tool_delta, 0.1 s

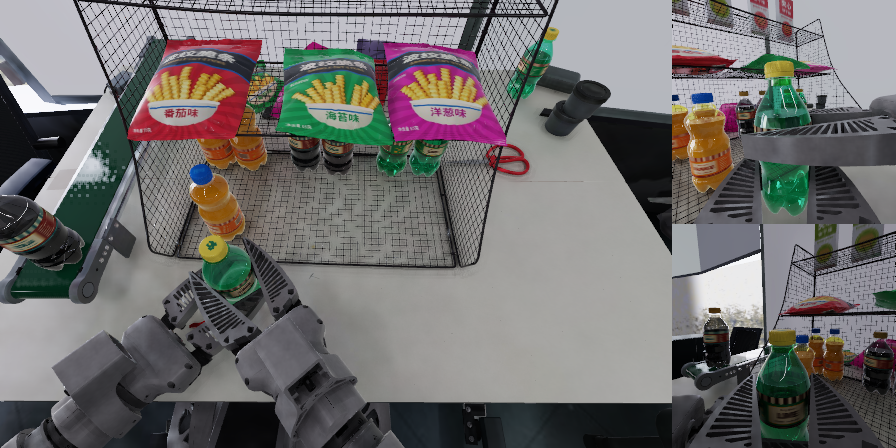R -145 377 173, -64 7 77, 77 0 64, 68. L -129 420 174, 64 6 77, 77 1 -64, 66. Camera 494, 0 85 53, 100 0 0

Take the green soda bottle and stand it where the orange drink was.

R500500499500500500540 L497501499500499500492
